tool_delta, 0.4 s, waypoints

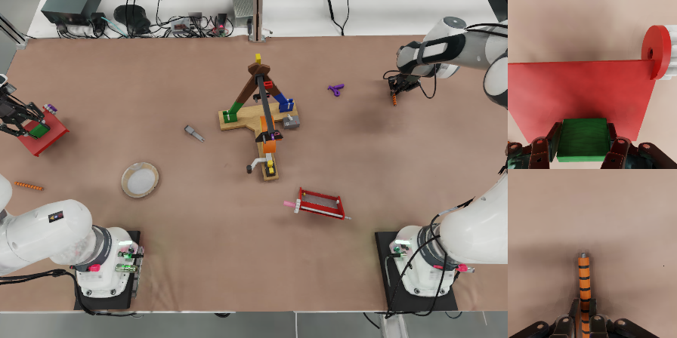R 608 920 700, -1 100 1, 99 1 -11, 10. L -830 846 475, 32 92 -24, 68 -5 73, 51. Camera 934, -1 94 35, 100 1 0

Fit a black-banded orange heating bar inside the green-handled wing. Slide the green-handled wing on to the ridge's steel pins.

R500500500500500500490 L367591499490486557460
